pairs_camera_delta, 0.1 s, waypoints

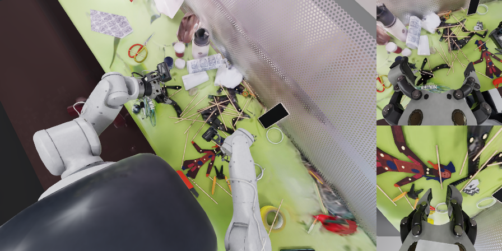R 178 110 960, -1 18 98, 67 -73 14, 34. L -71 -155 861, 75 -12 66, 33 92 -21, 121. Camera 1028, 0 -25 -97

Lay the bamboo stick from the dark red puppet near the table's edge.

R: position x=-6 y=-5 z=+10 rotation rx=-1.5 ry=-0.4 rz=-2.4 grip=-1
